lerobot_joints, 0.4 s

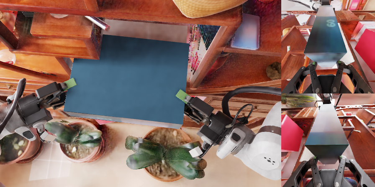R joints -60 39 43 -159 103 114 77, 376 -106 514, 53 85 -1, 0 1 100, 71. L joints 66 34 -35 -157 -88 109 -84, 383 193 513, 53 -85 0, 0 -1 -100, 71. Camera 164 -16 1291, 27 2 -96, 9 -100 0
{"right_j1.pos": -60.2, "right_j2.pos": 39.2, "right_j3.pos": 43.0, "right_j4.pos": -159.4, "right_j5.pos": 103.0, "right_j6.pos": 114.2, "right_j7.pos": 77.1, "right_grip.pos": 78, "left_j1.pos": 65.8, "left_j2.pos": 33.6, "left_j3.pos": -35.0, "left_j4.pos": -156.8, "left_j5.pos": -87.7, "left_j6.pos": 108.7, "left_j7.pos": -83.9, "left_grip.pos": 78}

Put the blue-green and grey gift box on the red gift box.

{"right_j1.pos": -63.5, "right_j2.pos": 32.0, "right_j3.pos": 43.0, "right_j4.pos": -163.1, "right_j5.pos": 85.0, "right_j6.pos": 111.7, "right_j7.pos": 86.9, "right_grip.pos": 34, "left_j1.pos": 67.9, "left_j2.pos": 27.3, "left_j3.pos": -32.9, "left_j4.pos": -158.8, "left_j5.pos": -69.7, "left_j6.pos": 104.2, "left_j7.pos": -91.0, "left_grip.pos": 34}
